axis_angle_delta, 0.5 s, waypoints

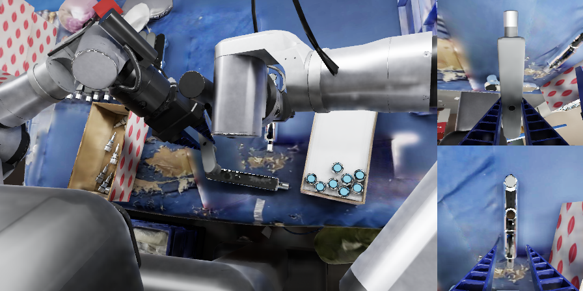R 351 -113 71, 26 1 -97, 2 -100 -1, 46. L 283 18 96, -31 -37 -87, 48 -86 20, 29. Camera 143 -204 707, 21 30 -93, 6 -96 -29

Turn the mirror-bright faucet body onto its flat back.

right position: 0.0 0.0 0.0; rotation: -0.66 0.16 -0.73 0.1; gripper: 4.6
left position: 5.2 3.5 6.2; rotation: -0.64 0.33 0.69 33.5; gripper: 0.0
